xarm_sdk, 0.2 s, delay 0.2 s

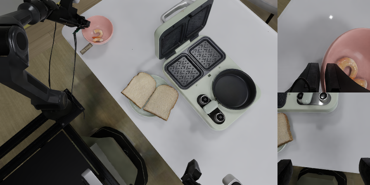R 228 -183 249, 50 24 -83, 11 -97 -21, 82. L 271 520 77, 49 5 -87, 46 -86 21, 5. Camera 148 -7 770, 16 20 -97, 78 -62 0
right.set_servo_cartesian([228.5, -182.7, 249.3, -165.7, -30.7, -0.9])
right.set_gripper_position(841)
left.set_servo_cartesian([271.3, 519.8, 77.0, 166.7, -26.8, 34.0])
left.set_gripper_position(52)

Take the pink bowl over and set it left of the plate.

right.set_servo_cartesian([227.2, -182.5, 251.7, -165.8, -30.6, -0.8])
right.set_gripper_position(850)
left.set_servo_cartesian([270.6, 512.5, 73.6, 165.3, -25.9, 34.1])
left.set_gripper_position(0)
